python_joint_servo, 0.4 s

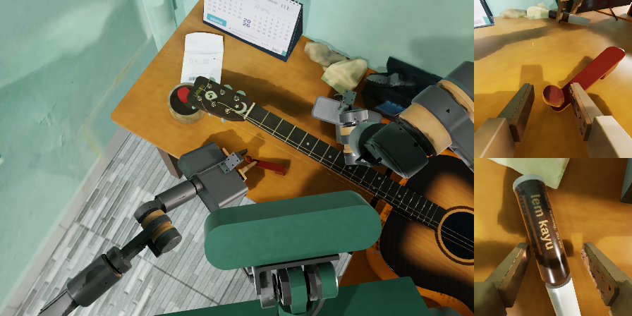R joints 44 120 74 79 122 -3 -64, 515 -255 16, 35 -18 -92, -45 -89 0, 39. L joints -131 -87 148 -98 -9 32 8, 435 -14 27, 41 -80 -44, -89 -46 -1, 28. Camera 127 55 1089, 28 -4 -96, -15 -99 0
right.servo_j([0.762, 2.101, 1.297, 1.376, 2.128, -0.055, -1.119])
right.gripper.move(0.039)
left.servo_j([-2.285, -1.524, 2.585, -1.710, -0.164, 0.562, 0.148])
left.gripper.move(0.028)

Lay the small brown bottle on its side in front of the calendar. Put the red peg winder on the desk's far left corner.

right.servo_j([0.763, 2.106, 1.296, 1.376, 2.130, -0.052, -1.115])
right.gripper.move(0.023)
left.gripper.move(0.012)
